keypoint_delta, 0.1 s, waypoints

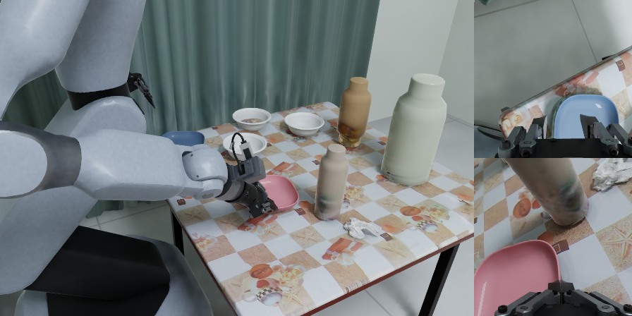R 96 595 762, 56 68 47, 19 44 -88, 1. L -282 493 1144, 43 88 19, 89 -45 6, 40. Camera 620, 0 51 86, 100 0 0

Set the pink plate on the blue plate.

R500460500500502496498498504 L500500500504498500496502500
